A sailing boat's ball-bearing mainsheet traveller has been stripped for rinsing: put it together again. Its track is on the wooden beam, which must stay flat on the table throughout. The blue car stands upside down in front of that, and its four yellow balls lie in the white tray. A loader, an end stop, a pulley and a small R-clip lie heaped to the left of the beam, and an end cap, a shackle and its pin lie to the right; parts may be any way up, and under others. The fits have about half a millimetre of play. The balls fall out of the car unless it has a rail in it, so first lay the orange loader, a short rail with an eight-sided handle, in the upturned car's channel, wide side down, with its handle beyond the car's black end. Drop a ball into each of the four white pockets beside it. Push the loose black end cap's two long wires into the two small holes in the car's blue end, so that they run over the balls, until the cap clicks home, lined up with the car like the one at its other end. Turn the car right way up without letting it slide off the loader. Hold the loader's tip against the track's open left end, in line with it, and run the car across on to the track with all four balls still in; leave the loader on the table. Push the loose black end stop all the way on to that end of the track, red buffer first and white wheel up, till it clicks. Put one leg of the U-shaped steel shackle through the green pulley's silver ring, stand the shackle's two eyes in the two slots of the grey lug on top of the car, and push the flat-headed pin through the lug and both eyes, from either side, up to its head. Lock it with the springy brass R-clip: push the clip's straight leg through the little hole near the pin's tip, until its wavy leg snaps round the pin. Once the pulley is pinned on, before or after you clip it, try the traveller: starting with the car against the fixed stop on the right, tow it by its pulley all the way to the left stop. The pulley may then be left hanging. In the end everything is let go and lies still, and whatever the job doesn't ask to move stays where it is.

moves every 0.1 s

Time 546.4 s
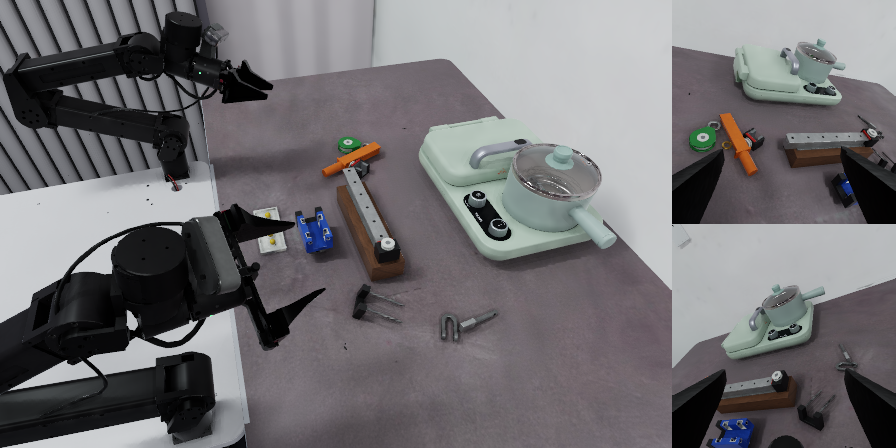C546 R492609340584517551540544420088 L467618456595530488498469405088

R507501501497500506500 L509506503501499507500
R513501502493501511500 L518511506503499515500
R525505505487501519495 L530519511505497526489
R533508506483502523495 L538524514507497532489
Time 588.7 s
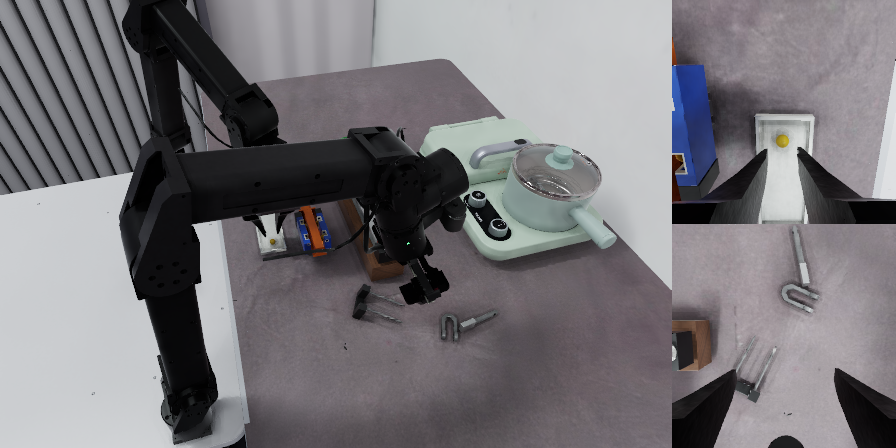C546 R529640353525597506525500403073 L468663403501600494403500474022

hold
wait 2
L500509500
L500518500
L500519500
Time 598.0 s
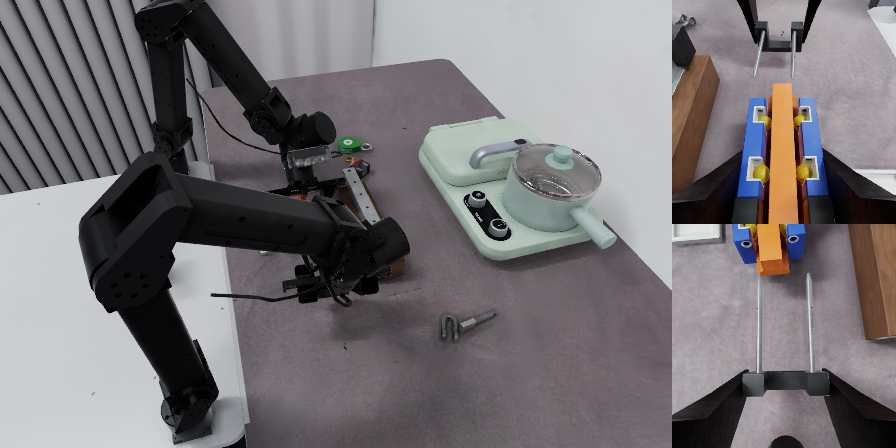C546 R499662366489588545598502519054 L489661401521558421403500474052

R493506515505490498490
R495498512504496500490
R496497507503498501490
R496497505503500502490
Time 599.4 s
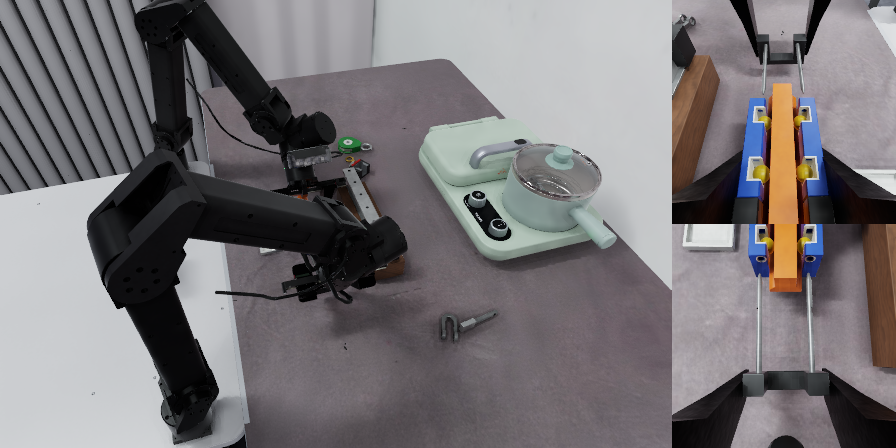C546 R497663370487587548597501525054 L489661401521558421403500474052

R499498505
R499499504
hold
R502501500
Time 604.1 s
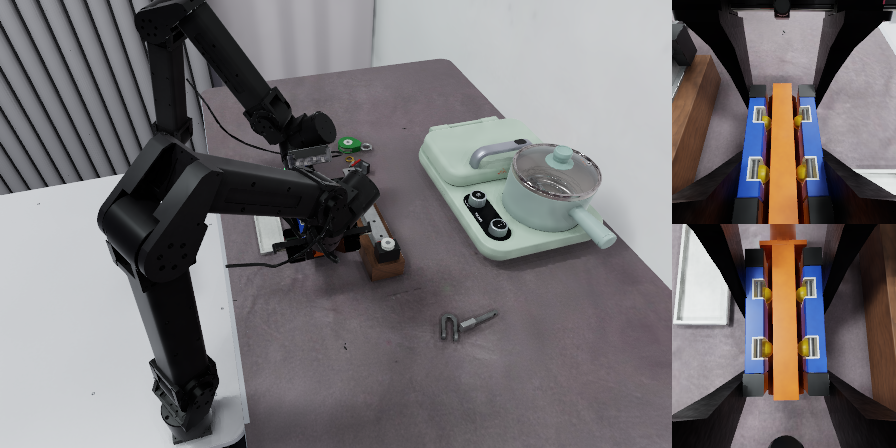C546 R492663389488587548597500523054 L489662402521558421403501474052

R500499503
R500499503
R500499503
R500499503
R500500500500500500490
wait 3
R500500503
R500500506
R500500505
R499500505
R499500504
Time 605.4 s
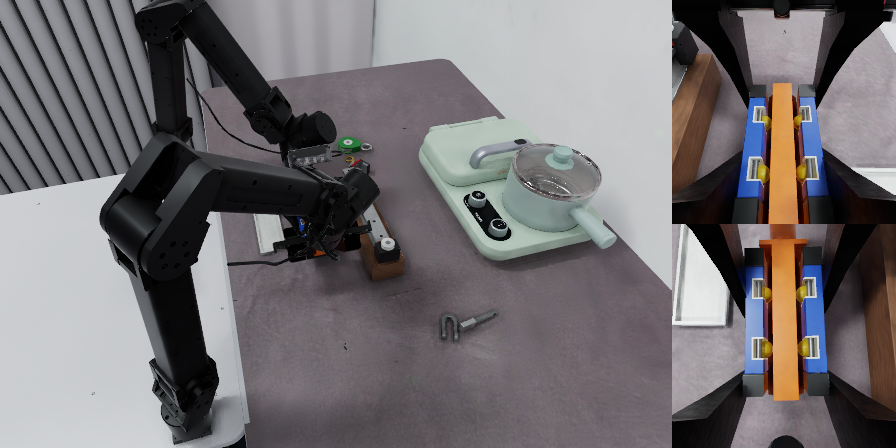C546 R492663389488587547597501523054 L489662402522558421403501474052

R499500504
R499500504
R499500504
R499500504
R499500504
R499500504501500500518
R499500504501500500518
R499500502501500500513
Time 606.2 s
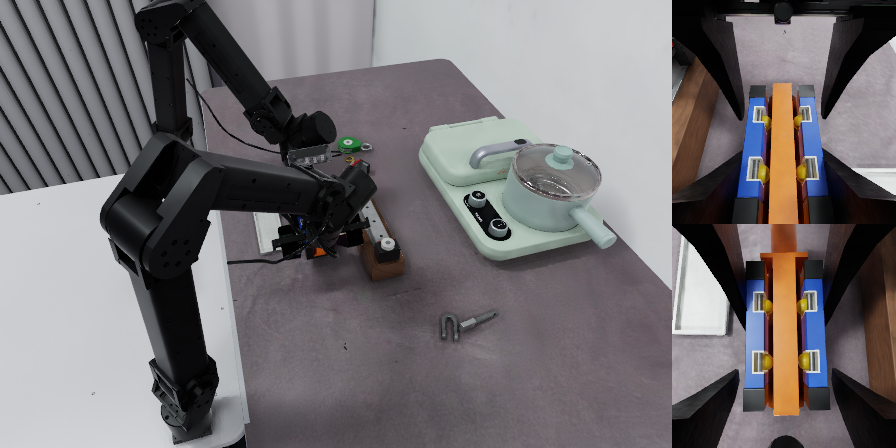C546 R492662391488587549597500524070 L489661402522558421403501474052

R500501497
R500501497
R499501497
R499501497
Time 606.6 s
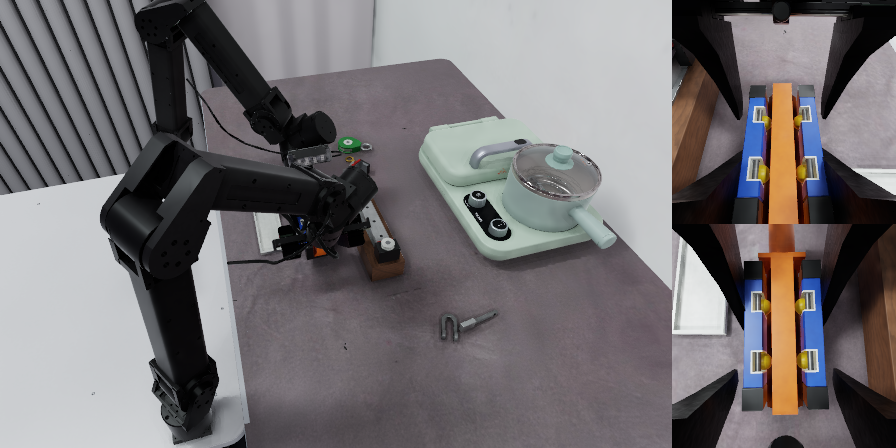C546 R492662391488587549597500523070 L489661402522558422403501474052

R500494493
R502486490
R507474484504499503500 L499493500
R511466480507498506500 L500485500502500500490
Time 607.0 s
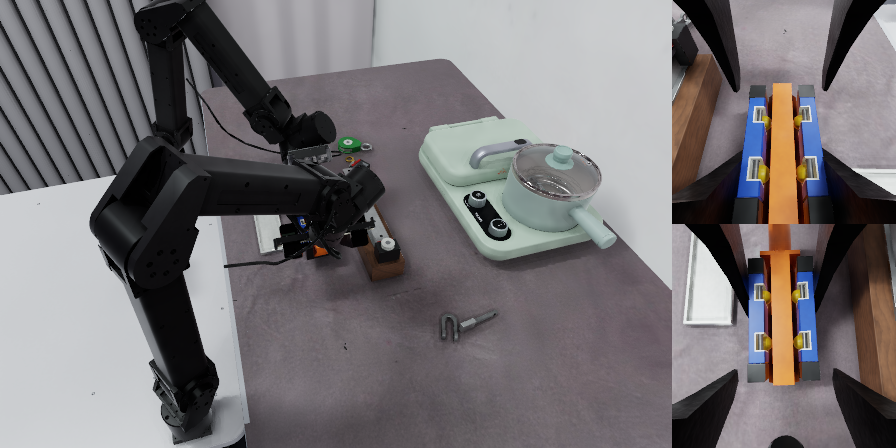C546 R493658388488586549597501523070 L489661402522558422404501474052

R519461473516497515500 L501474502507501492490
R524458469524495522500 L503462501510502483490
R521465473524495521500 L506456500512505471490
R511471480520494517500 L507458500514506465490
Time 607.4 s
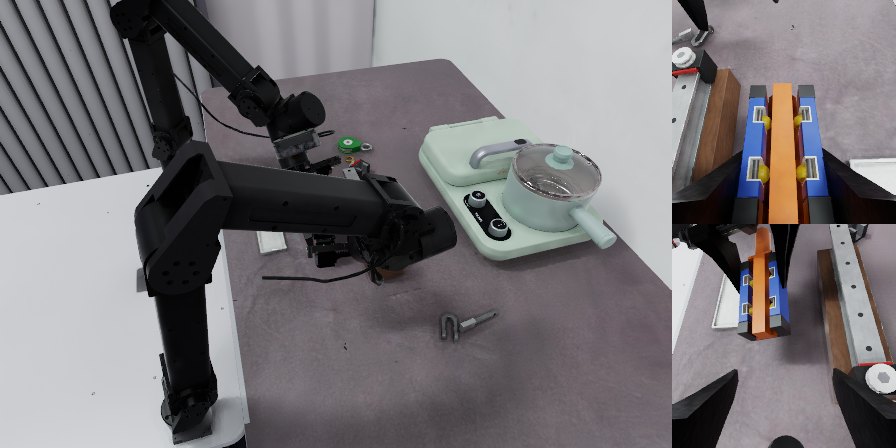C546 R505643376469564570595517526070 L489652404535567434406525476052

R501483491511495509500 L507464502514507463490
R497492497505497504500 L508466502514508462490
R497497501 L510466501514509461490
R498498501 L510464500513509460490
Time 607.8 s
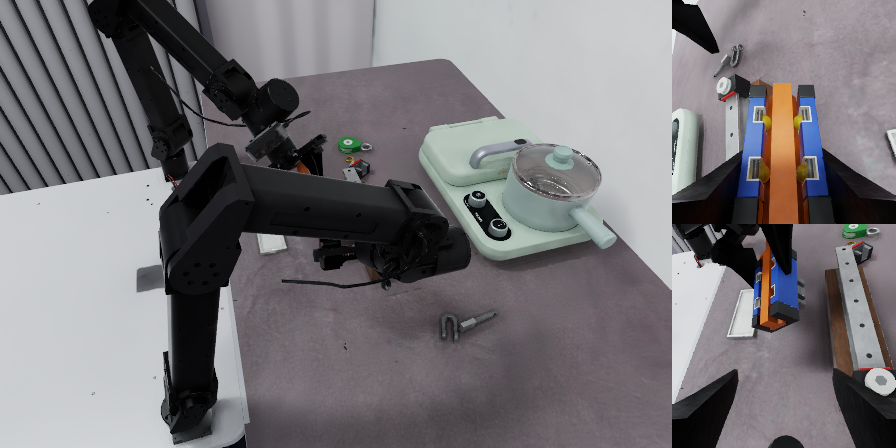C546 R505640375464558573593520531070 L491645407556562445424565494052

R498499500 L510463500513511459490
R498499500 L511462501513511459490
L511462501513512459490
L510462501513513459490
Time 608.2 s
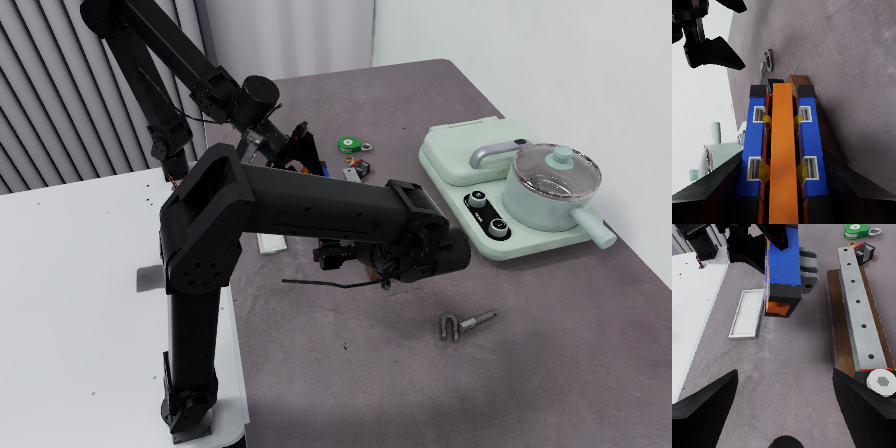C546 R504640375463557573593520531070 L493638409572545448458589519052

L510464501513514459490
L510466502513515459490
L508469501514517459490
L507472500514518459490
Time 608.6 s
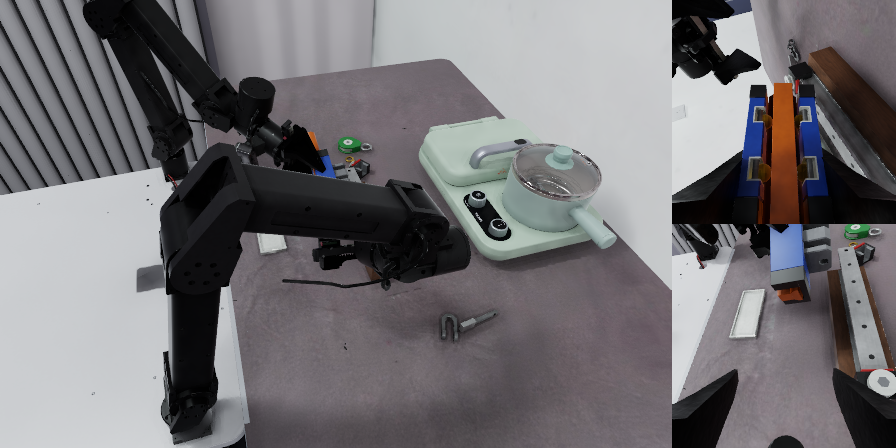C546 R504640375463557573593521531070 L497634412578525442501591541052

L506475500514519458490
L505477501514520458490
R501493518505499504500 L504477501514520458490
R503486536509498508500 L503477501514521458490
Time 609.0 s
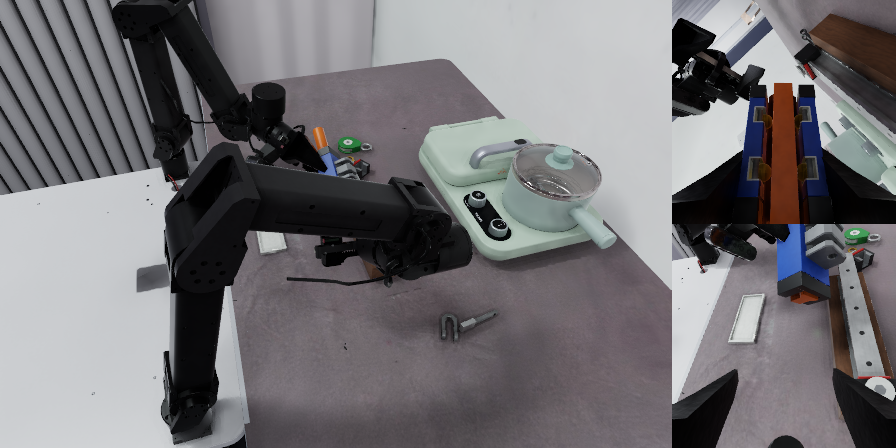C546 R505638379461554574592522533070 L501633413570507429545573552052

R503481546512498510500 L503478501514522458490
R504480545512499511500 L503479503515522458490
R506480544512500511500 L500483502513518465490
R506480544512499512500 L498486501510515472490
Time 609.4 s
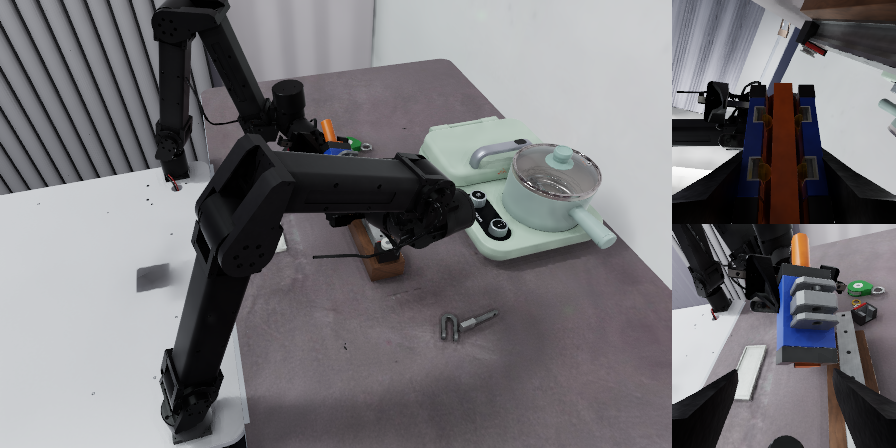C546 R506631396452536580588528540070 L503630415553495415578540547052

R505487527507500508500 L496488500506510482490
R503495510503501504500 L495489499503506489490
R503500500 L496490499501503493490
R502501500 L497490500500502494490
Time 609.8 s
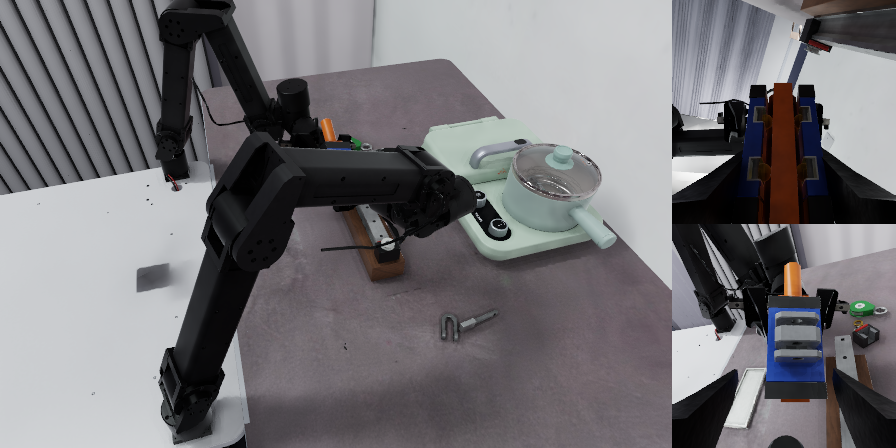C546 R506629401450530582586530541070 L503630415548495413584532544052

L498490500500502495490
L498490500500502495490
L498492500500501496490
L499495500
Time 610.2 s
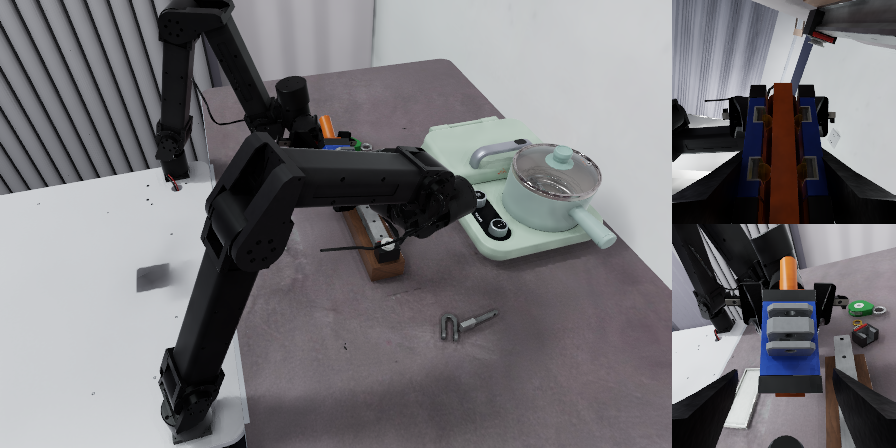C546 R506629401451530582586531541070 L502628414547493412586529543052

L499498500
hold
hold
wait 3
R498502503499500499500
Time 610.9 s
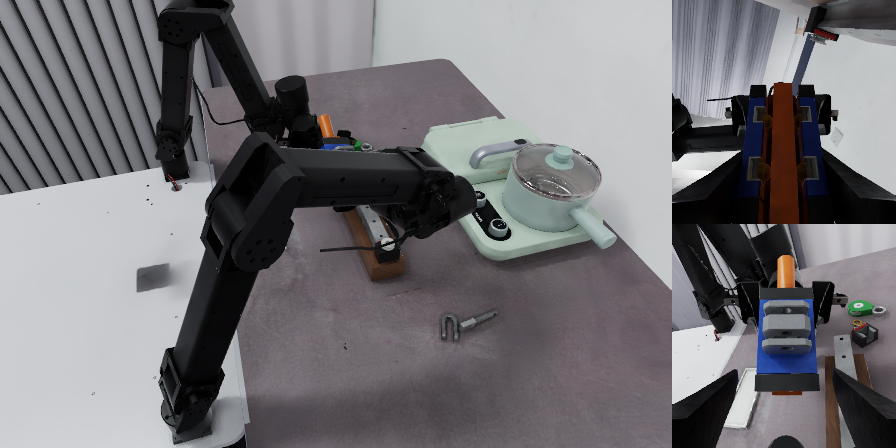C546 R506629401451530582586531540070 L502627414546492412586528542052

R495505507
R491508514498499498500
R490510518
R492508517
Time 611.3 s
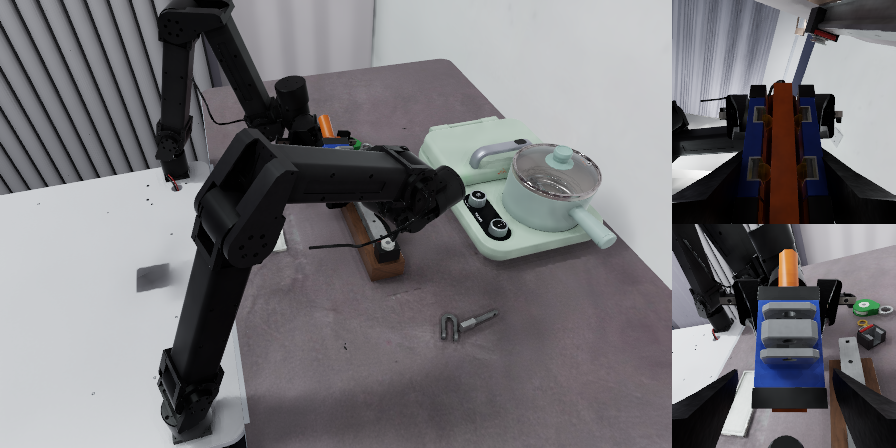C546 R503631406450531581586530541070 L502627414546492412586528542052

R494506513
R497505509
R498504507
R500503504
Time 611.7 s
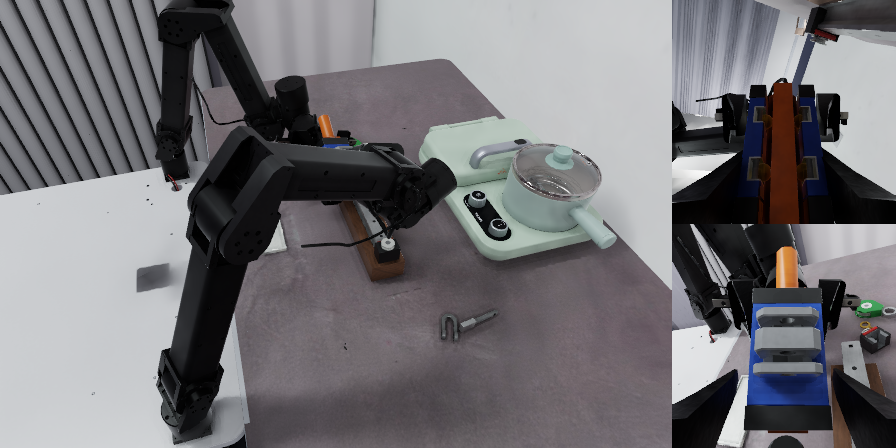C546 R502633409450531581586530541070 L502627414546492412586528542052

R500501502
R500501501499500499470
R500502501499500499470
R500501501500500499481
